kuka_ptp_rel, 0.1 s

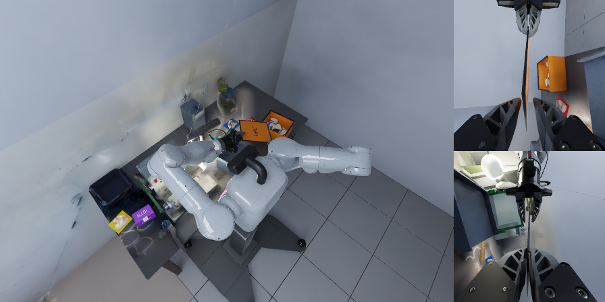R joints -14 61 -53 -123 -54 -30 -65, 147 -359 255, 96 27 7, -1 -23 97, 3. L joints 159 91 -135 -99 -10 -12 32, 278 -286 272, -14 -96 -23, 0 23 -97, 18. Camera -181 348 1260, 38 -41 -83, -72 -69 1

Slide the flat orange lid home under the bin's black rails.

R: GRIP(0.0)
L: PTP_REL {A1 -0.73, A2 -1.48, A3 0.30, A4 -2.03, A5 -0.03, A6 1.12, A7 0.22}
L: GRIP(40.3)
